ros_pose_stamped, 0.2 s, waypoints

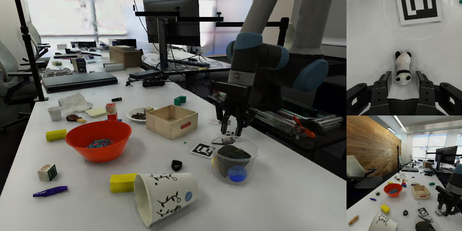R 293 160 26, 15 7 -99, 47 -88 1, 37. Camera 731 689 358, -37 -84 -39, -92 40 0
pose: {position: {x: 0.2925, y: 0.1599, z: 0.0259}, orientation: {x: -0.967, y: -0.240, z: -0.083, w: 0.016}}
gripper: {position: 0.0369}

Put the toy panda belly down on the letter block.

pose: {position: {x: 0.2952, y: 0.1601, z: 0.0269}, orientation: {x: -0.967, y: -0.240, z: -0.084, w: 0.017}}
gripper: {position: 0.0001}
